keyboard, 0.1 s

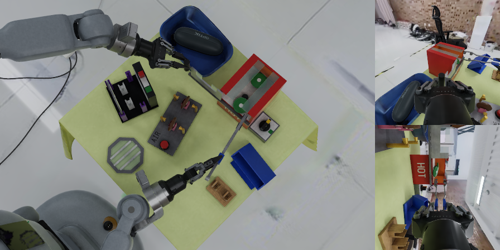R 93 1317 193, 85 3 52, 1 -100 3, 33. L -2 1267 474, 84 53 -12, -14 0 -99, 19. Camera 1448, 0 98 22, 100 0 0

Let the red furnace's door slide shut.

R> a1 s1 x11 L> x6
